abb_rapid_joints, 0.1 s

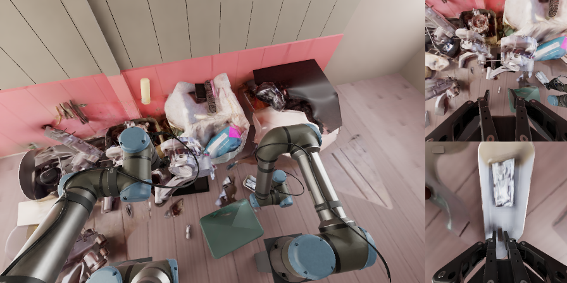R joints -89 -177 -113 19 89 -48, 378 -436 26, -1 -1 -100, 75 -66 0, 20. L joints -91 -76 -132 -54 92 -11, 380 175 623, 17 3 -99, 17 -99 0, 51. Camera 15 -6 1387, 52 -7 -85, -14 -99 0
T_ROB_R: MoveAbsJ [-89.2,-177.4,-113.5,18.9,89.4,-47.7], vmax, fine, tool0;
T_ROB_R: g_MoveTo 20.4;
T_ROB_L: MoveAbsJ [-91.0,-75.9,-132.0,-54.0,92.5,-11.0], vmax, fine, tool0;
T_ROB_L: g_MoveTo 50.5;

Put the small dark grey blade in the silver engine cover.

T_ROB_R: MoveAbsJ [-89.0,-173.6,-116.9,18.6,89.4,-47.6], vmax, fine, tool0;
T_ROB_R: g_MoveTo 20.3;
T_ROB_L: g_MoveTo 51.1;
